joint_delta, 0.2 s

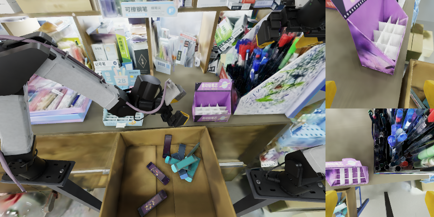R joints 15 77 99 -83 8 14, 277 -349 328, 51 0 -86, -1 -100 0, 94. L joints -62 117 60 30 5 3, 246 -81 86, 36 -82 -44, -92 -39 -1, 93. Camera -157 -43 499, 69 6 -72, 6 -100 -2

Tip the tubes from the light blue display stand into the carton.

L399373379479181326501
